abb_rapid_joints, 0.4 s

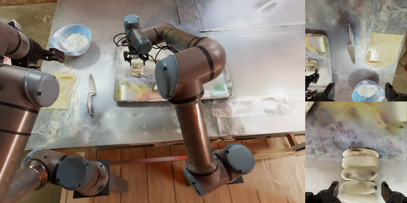R joints 110 -49 76 -117 -89 24, 635 65 38, 0 0 -100, 6 100 0, 77. L joints 72 -126 113 -102 -81 -14, 373 371 405, 46 2 -89, 1 100 3, 87. Camera -108 19 927, 47 -3 -88, -8 -100 -1
T_ROB_R: MoveAbsJ [109.9,-48.9,76.5,-116.8,-89.4,24.1], vmax, fine, tool0;
T_ROB_R: g_MoveTo 76.9;
T_ROB_L: MoveAbsJ [71.7,-125.8,112.7,-101.8,-80.7,-14.4], vmax, fine, tool0;
T_ROB_L: g_MoveTo 87.4;

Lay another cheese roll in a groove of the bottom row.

T_ROB_R: MoveAbsJ [106.1,-57.4,84.1,-116.2,-89.6,21.6], vmax, fine, tool0;
T_ROB_R: g_MoveTo 78.1;
T_ROB_L: g_MoveTo 87.5;
